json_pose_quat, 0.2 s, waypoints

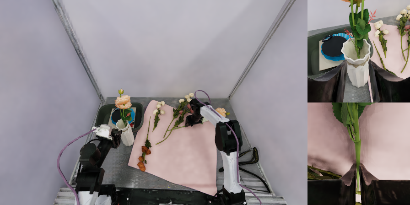R 454 -160 14, 9 3 -100, -96 -28 -9, 4. L 269 272 271, 97 -23 -9, -23 -97 -2, 35. Camera -48 55 884, 64 4 -77, 3 -100 -2
{"right": {"position": [0.454, -0.160, 0.014], "rotation": [0.040, -0.799, 0.600, -0.025], "gripper": 0.004}, "left": {"position": [0.269, 0.272, 0.271], "rotation": [0.070, 0.732, -0.092, 0.671], "gripper": 0.035}}

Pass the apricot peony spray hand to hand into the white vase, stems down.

{"right": {"position": [0.455, -0.190, 0.014], "rotation": [0.037, -0.800, 0.598, -0.022], "gripper": 0.000}, "left": {"rotation": [0.071, 0.735, -0.091, 0.668], "gripper": 0.036}}
